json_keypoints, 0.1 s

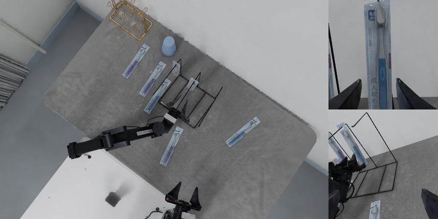R 222 -248 221, 95 28 -13, 20 -89 -42, 88. L 543 0 159, 96 5 26, 6 -100 -4, 36. Camera 365 -20 1214, 8 6 -100, 59 -81 -1
{"right": {"points": [107.8, -281.9, 236.7, 211.0, -200.6, 243.3, 232.8, -296.1, 198.4]}, "left": {"points": [427.2, -5.4, 127.5, 544.5, -27.6, 157.9, 541.2, 28.0, 160.2]}}

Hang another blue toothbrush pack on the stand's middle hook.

{"right": {"points": [107.8, -281.9, 236.8, 211.0, -200.7, 243.4, 232.8, -296.2, 198.5]}, "left": {"points": [404.3, 12.9, 136.6, 525.5, -9.5, 133.7, 522.9, 46.6, 135.7]}}
